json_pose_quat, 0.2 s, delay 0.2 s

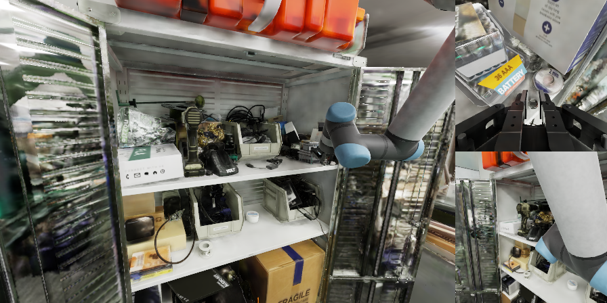R 674 -284 343, 47 -54 -70, -76 -66 -1, 14. Camera 183 437 527, 87 -45 -20, -45 -89 2
{"arm": {"position": [0.674, -0.284, 0.343], "rotation": [0.159, 0.837, -0.383, 0.356], "gripper": 0.014}}

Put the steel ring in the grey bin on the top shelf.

{"arm": {"position": [0.666, -0.274, 0.364], "rotation": [0.176, 0.849, -0.369, 0.334], "gripper": 0.000}}
